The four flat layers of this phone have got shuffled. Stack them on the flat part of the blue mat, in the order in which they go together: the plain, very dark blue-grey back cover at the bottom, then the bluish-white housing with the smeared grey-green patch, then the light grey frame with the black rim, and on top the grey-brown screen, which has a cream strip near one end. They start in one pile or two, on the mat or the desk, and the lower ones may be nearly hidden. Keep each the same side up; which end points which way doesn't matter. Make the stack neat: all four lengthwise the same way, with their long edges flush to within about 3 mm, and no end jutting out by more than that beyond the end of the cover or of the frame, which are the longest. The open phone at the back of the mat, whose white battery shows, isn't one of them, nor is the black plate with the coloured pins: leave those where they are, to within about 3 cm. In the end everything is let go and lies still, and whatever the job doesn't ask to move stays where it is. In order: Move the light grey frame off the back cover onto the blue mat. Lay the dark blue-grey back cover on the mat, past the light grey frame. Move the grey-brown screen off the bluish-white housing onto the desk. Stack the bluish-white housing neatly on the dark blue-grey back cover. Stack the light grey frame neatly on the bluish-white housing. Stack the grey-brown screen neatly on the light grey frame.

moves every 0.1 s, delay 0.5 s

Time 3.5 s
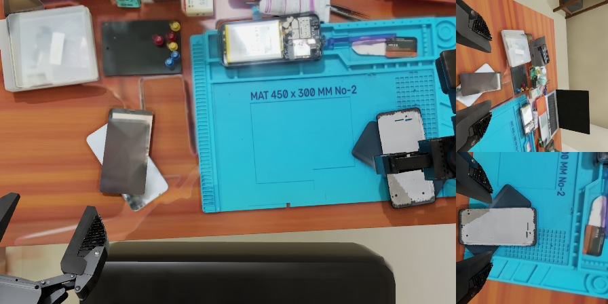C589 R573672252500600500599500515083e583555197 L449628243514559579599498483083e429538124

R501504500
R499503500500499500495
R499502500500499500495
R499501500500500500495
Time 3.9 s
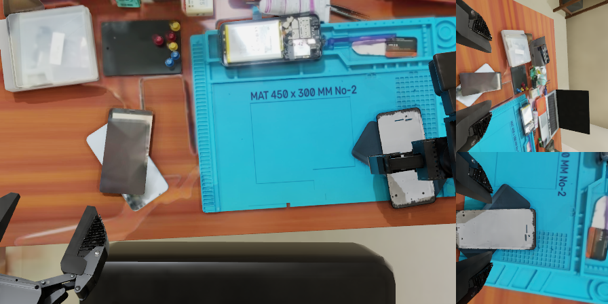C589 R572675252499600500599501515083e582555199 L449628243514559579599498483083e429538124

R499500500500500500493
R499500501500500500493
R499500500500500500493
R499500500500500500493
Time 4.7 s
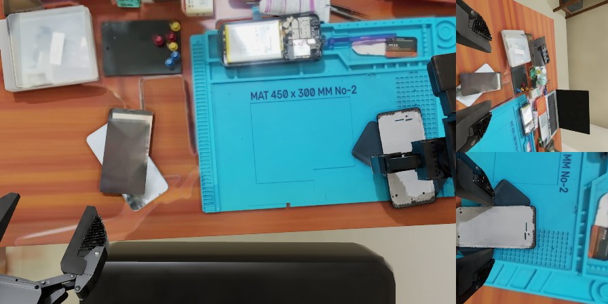C589 R573677252500600500599500516074e582554200 L449628243514559579599498483083e429538124

R500496500
R500493500
R491486503
R482480505500502500500
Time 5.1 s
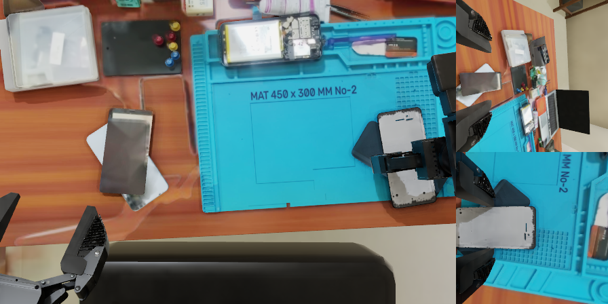C589 R573677252500600500599500516073e582554200 L449628243514559579599498483083e429538124

R470484510
R465491511500502501500
R471495509500502501500
R472497509500503501500e489499510
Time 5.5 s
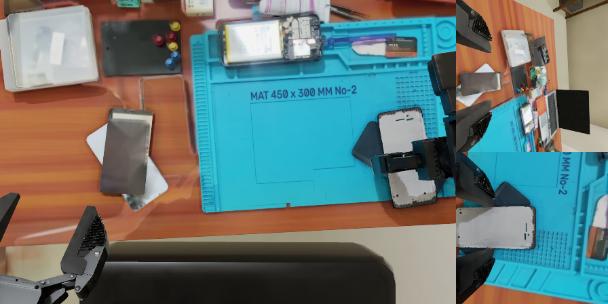C589 R572675252500600500599500516073e582554199 L449628243514559579599498483083e429538124

R471499508500503500500e487498513
R473500508
R471500508500502500500
R472500508
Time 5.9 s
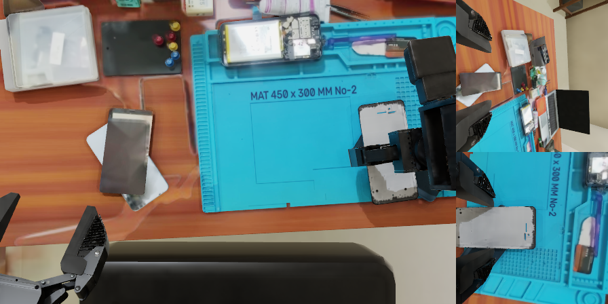C589 R561670255500600500599500514073e577556199 L449628243514559579599498483083e429538124

R471500508500502501500
R481506506e491493516
R489510504499502500500e495492518
R496511502
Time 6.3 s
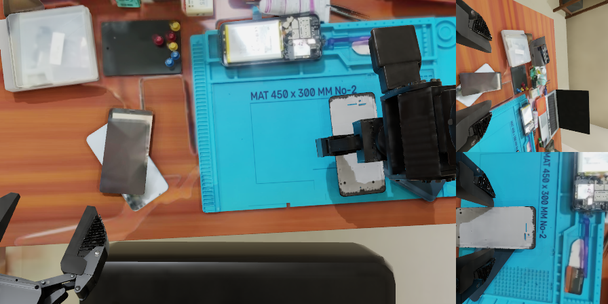C589 R549669257500600500599500510073e570555203 L449628243514559579599498483083e429538124

R494509502
R494505501
R499505500
R501507500
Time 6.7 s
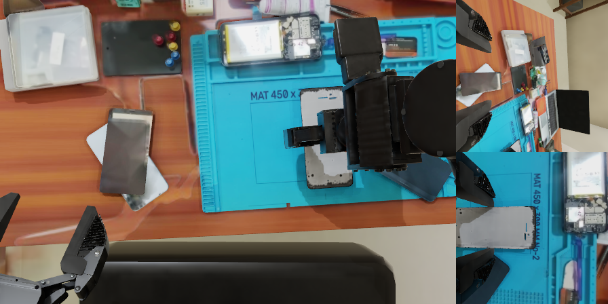C589 R538671260499600500600501507073e564554208 L449628243514559579599498483083e429538124

R501507500
R501506500e500495509
R502505500e501495508
R507505500
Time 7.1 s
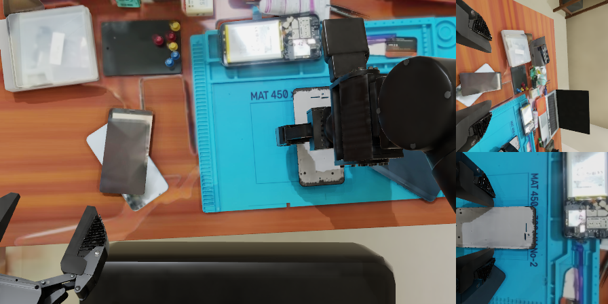C589 R536674261499600500600501507073e560552213 L449628243514559579599498483083e429538124

R504503499
hold
hold
hold
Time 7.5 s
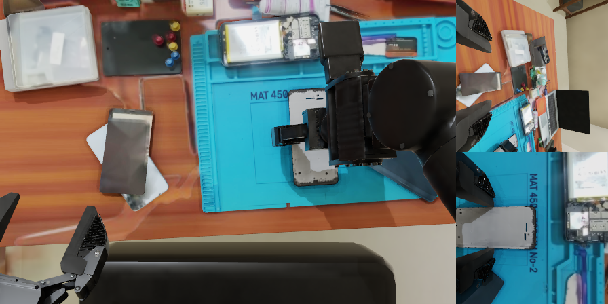C589 R535676261498600499600502506073e558550216 L449628243514559579599498483083e429538124

R501500501500500500514
R500500501500500500510
R500499500501500500508
R500498500500500500505
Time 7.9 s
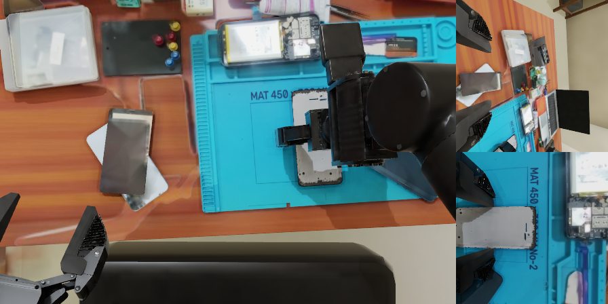C589 R536678260500600499600500507073e557549217 L449628243514559579599498483083e429538124

R500494499
R500489501
R504485500502496501500
R509482497502492501500
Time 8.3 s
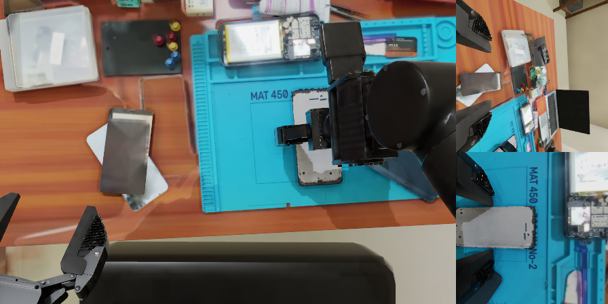C589 R536677261500600500600500507079e558549217 L449628243514559579599498483083e429538124

R516488495503487502500e538503486
R519495495504483503500e540498491
R527500492505480500500
R522499492505480501500
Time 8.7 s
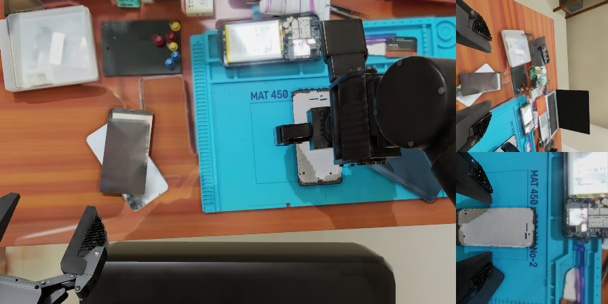C589 R537674261500600499600500508083e562550214 L449628243514559579599498483083e429538124

R520499491504480502500
R522500491504480502500
R521499491504480502500
R521499491504481502500
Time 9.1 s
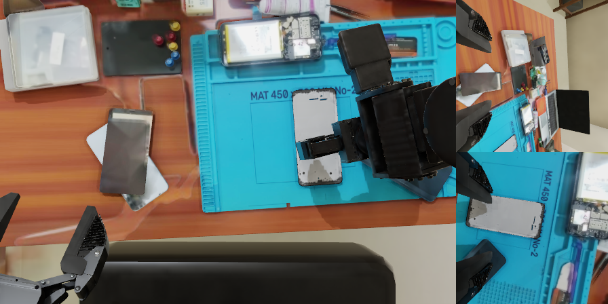C589 R545671259497600503596502527083e576552209 L449628243514559579599498483083e429538124

R521499491504481502500
R521499490503481502500
R511499493502489501500
R509500495502491501500
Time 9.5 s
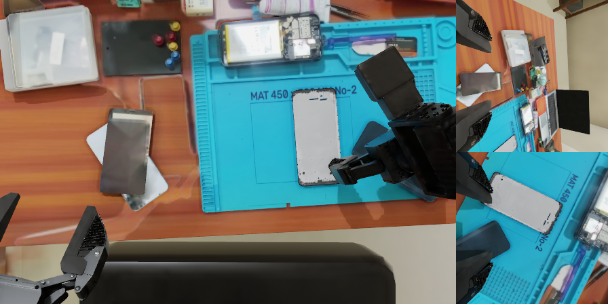C589 R555671256492599508585503553083e590549206 L449628243514559579599498483083e429538124

R508499495502488502500
R515500493502489500500
R508499496502493500500
R502502497501496501500
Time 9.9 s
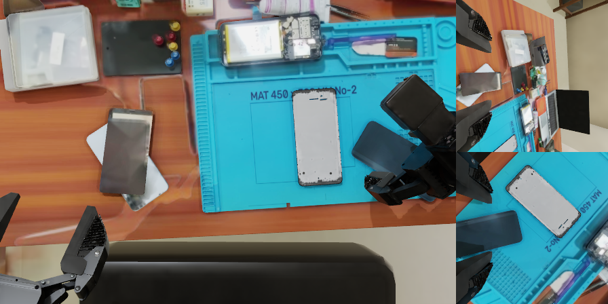C589 R564671253487599510569502573083e601544204 L449628243514559579599498483083e429538124

R501505498500497501500
R504506498500497500500
R504506498501497500500
R504506498501497500500
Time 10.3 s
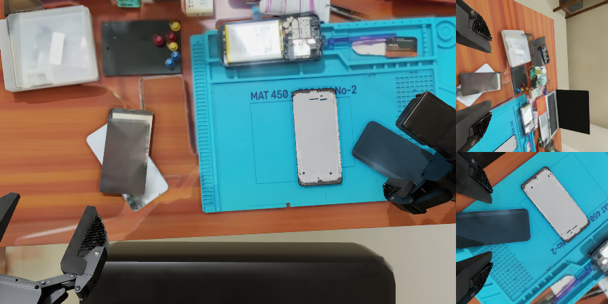C589 R569671252485598510558500582083e605541203 L449628243514559579599498483083e429538124

R503506497500497501500
R501504497
R501502498
hold
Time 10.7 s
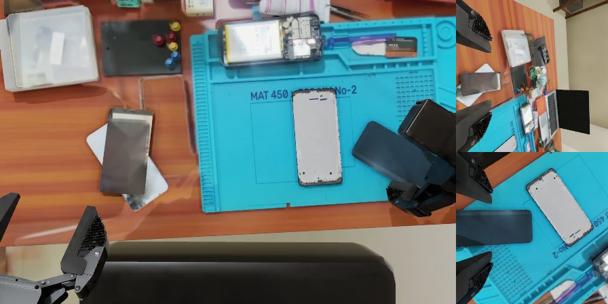C589 R570672252483598510553500585083e605541202 L449628243514559579599498483083e429538124

hold
hold
hold
hold
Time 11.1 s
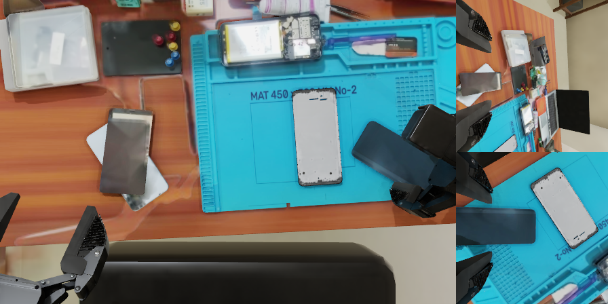C589 R571674251482598510551501586083e605541202 L449628243514559579599498483083e429538124

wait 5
R499502500
R498505500
R499507499
R501506499
R502505499
R501503500500500499495
R501502499500499499495
R501501499500500500495
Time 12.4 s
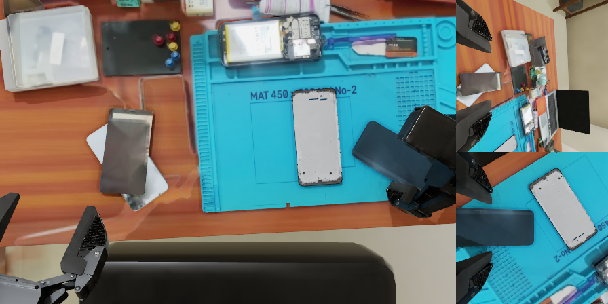C589 R570675251481598510551501586083e604542202 L449628243514559579599498483083e429538124

R501501500500500500493
R502501500500500500493
R502500500500500500493
R501500500500500500493
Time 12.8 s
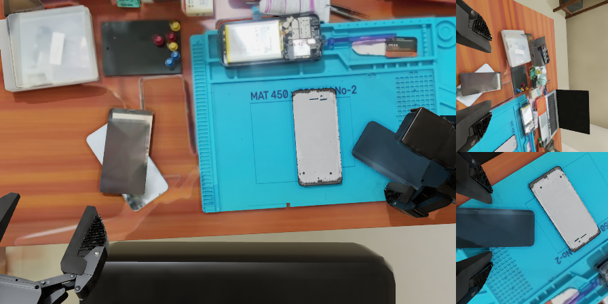C589 R570677251482598510550500586081e603543203 L449628243514559579599498483083e429538124

R501500500500500500493
R500500500500500500493
R500500500500500500495
R500496500500500500495
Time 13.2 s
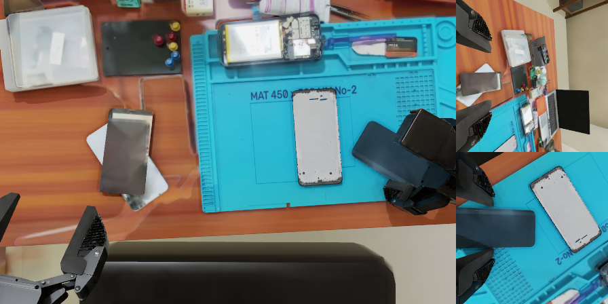C589 R570677251482598510550500587074e602543202 L449628243514559579599498483083e429538124

R500493500500500500506
R491486501500504500500
R481480503500508500500
R467483504501512501500
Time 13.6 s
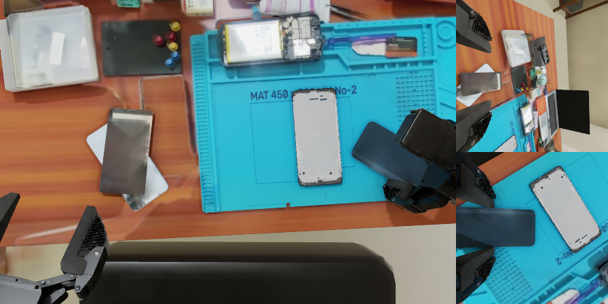C589 R570677251482598510550500587070e603543202 L449628243514559579599498483083e429538124

R462490503501515501500
R468495500500511502500
R470497501500511501500
R469499502500515500500
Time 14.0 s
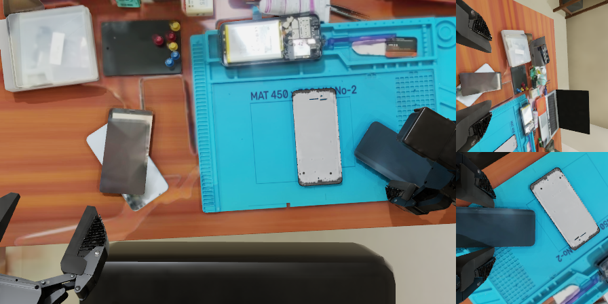C589 R570674250484598511554500584070e604542202 L449628243514559579599498483083e429538124

R469499501500511501500
R473500501500511501500
R472501502499515500500
R471500500499512501500
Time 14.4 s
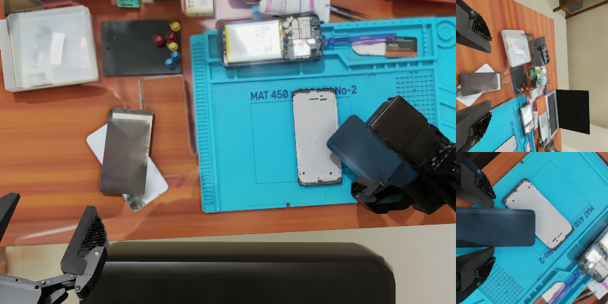C589 R557670251485598514568499573070e601545200 L449628243514559579599498483083e429538124

R473500501500512501500e474514490
R472501501500515499500e469515489
R471501498499512501500
R473501500499512501500
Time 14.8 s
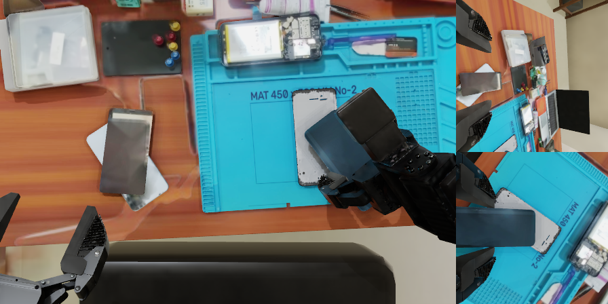C589 R545670251488598517581499559070e593550199 L449628243514559579599498483083e429538124

R473501502500516499500
R470500499500512501500
R473501498499511501500
R477501501499513500500
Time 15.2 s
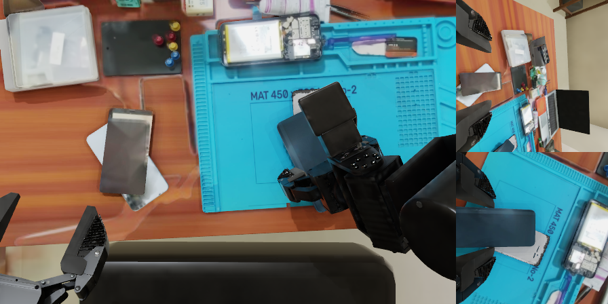C589 R532669251491598519590500543070e582556195 L449628243514559579599498483083e429538124

R471500500500512502500
R481506499500509500500
R488510498499507500500e489498510
R490509499499505500500e494497513
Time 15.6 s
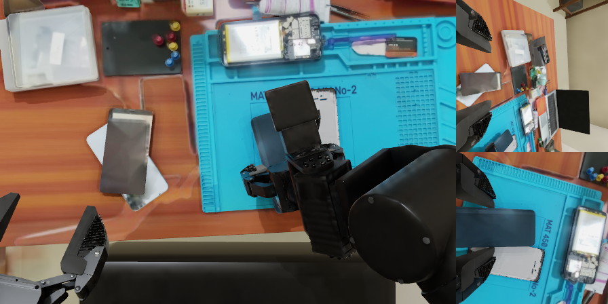C589 R521670252495598521596499526070e571559193 L449628243514559579599498483083e429538124

R496508503500503498500
R496505500
R498504500
R501506501
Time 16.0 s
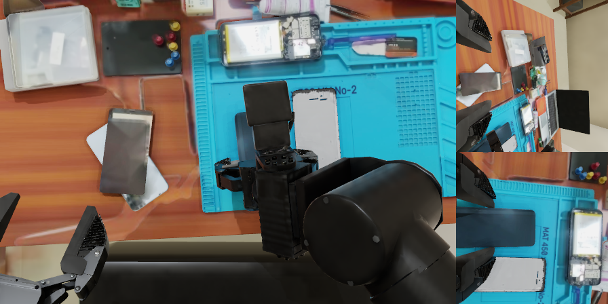C589 R511671251497598521599501511070e561559192 L449628243514559579599498483083e429538124

R500507501e502497509
R499506500e503497509
R503505502
R501505500
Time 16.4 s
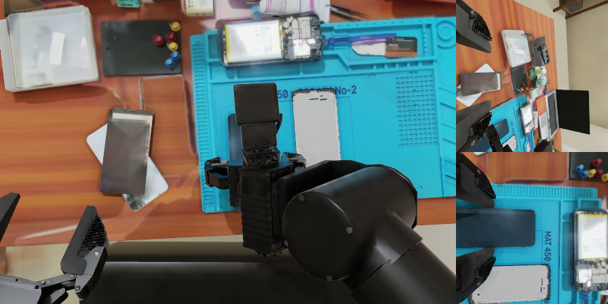C589 R509674251499598520600500507070e558559196 L449628243514559579599498483083e429538124

R499503500
hold
hold
hold
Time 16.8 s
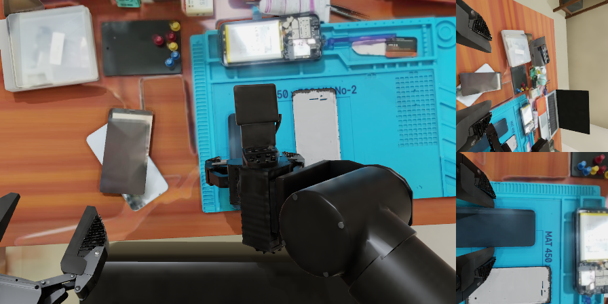C589 R509676252499598520600500507070e558558198 L449628243514559579599498483083e429538124

R499499501501500500514
R500499501501500501513
R500499500500500501510
R501500499500500500506
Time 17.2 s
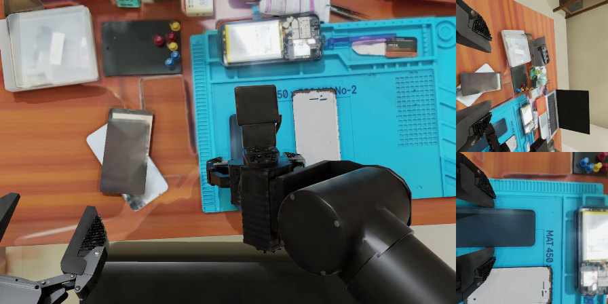C589 R509677252499598520600500507070e557558199 L449628243514559579599498483083e429538124

hold
hold
hold
hold
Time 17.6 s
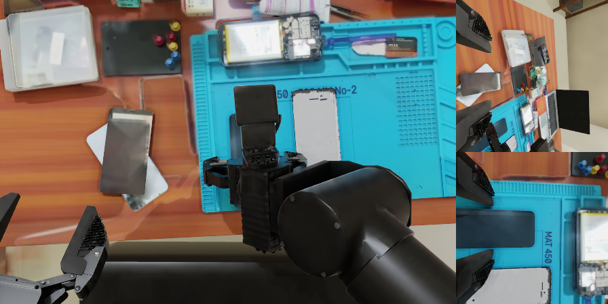C589 R509677252498598521600500507079e558558199 L449628243514559579599498483083e429538124

hold
hold
hold
R501497500 L501506502496500501500
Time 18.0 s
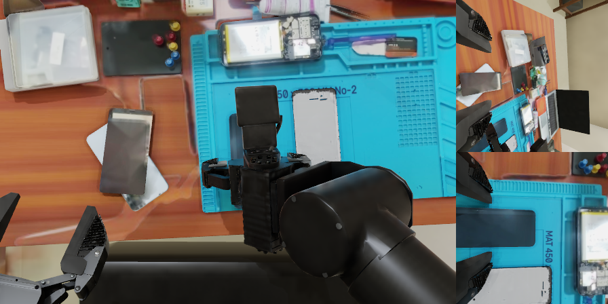C589 R509677252498598521600500507083e558558198 L449628243514559579599498483083e429538124

R501494500 L503512503492500502500
R509484498 L506516509489499502500
R517476496502501500500 L507521511486499502500e489519528
R513483498 L505511510492500501500e486512523
R512486495502500501500e528499492 L505507509494501502500
R521482494503501501500e536497489 L505514505490500502500
R533481495504500499500 L507514510489500502500
